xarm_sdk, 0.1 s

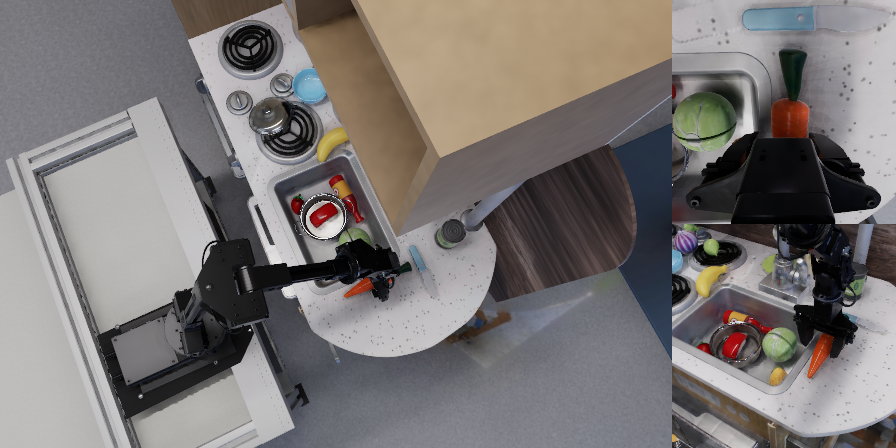R 314 -42 89, -1 -2 -100, -2 -100 2, 42. Camera 202 -130 1060, 9 21 -97, 91 -41 0
arm.set_servo_cartesian([313.7, -42.2, 89.4, 178.8, 0.7, -1.2])
arm.set_gripper_position(712)

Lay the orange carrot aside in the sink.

arm.set_servo_cartesian([302.7, -20.3, 103.3, 179.1, -0.3, -5.2])
arm.set_gripper_position(708)
